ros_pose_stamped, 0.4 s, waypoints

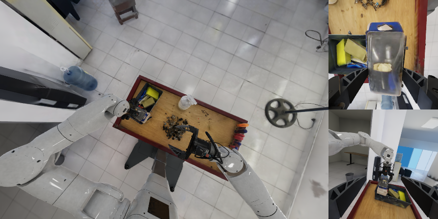R 345 53 353, -6 100 -5, 98 6 18, 90. L 377 355 146, 5 -1 -100, -99 11 -5, 80. Camera 374 115 853, 14 7 -99, 41 -91 0
right_pose: {position: {x: 0.3446, y: 0.0526, z: 0.3530}, orientation: {x: -0.447, y: -0.569, z: -0.519, w: 0.456}}
right_gripper: {position: 0.0896}
left_pose: {position: {x: 0.3775, y: 0.3553, z: 0.1457}, orientation: {x: -0.667, y: 0.745, z: -0.021, w: 0.015}}
left_gripper: {position: 0.0796}

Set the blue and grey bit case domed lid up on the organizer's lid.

right_pose: {position: {x: 0.3445, y: 0.0525, z: 0.3530}, orientation: {x: -0.447, y: -0.568, z: -0.519, w: 0.456}}
right_gripper: {position: 0.0898}
left_pose: {position: {x: 0.3764, y: 0.3558, z: 0.1442}, orientation: {x: -0.665, y: 0.746, z: -0.021, w: 0.016}}
left_gripper: {position: 0.0898}
